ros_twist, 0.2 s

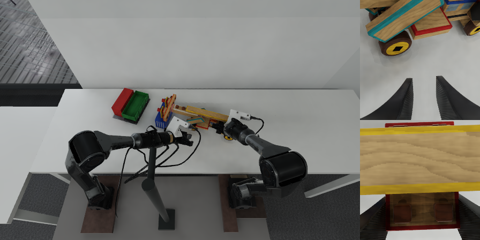R 283 -277 81, 46 -15 -88, -30 -95 1, 63. L 255 -73 86, 43 -63 -65, -61 -73 30, 23. Camera -175 -37 889, 54 0 -84, 0 -100 0

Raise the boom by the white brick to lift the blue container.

right_twist: {linear: {x: 0.000, y: 0.000, z: 0.000}, angular: {x: 0.00, y: 0.00, z: 0.00}}
right_gripper: {position: 0.021}
left_twist: {linear: {x: 0.073, y: 0.037, z: 0.029}, angular: {x: 0.29, y: -0.10, z: 0.21}}
left_gripper: {position: 0.022}
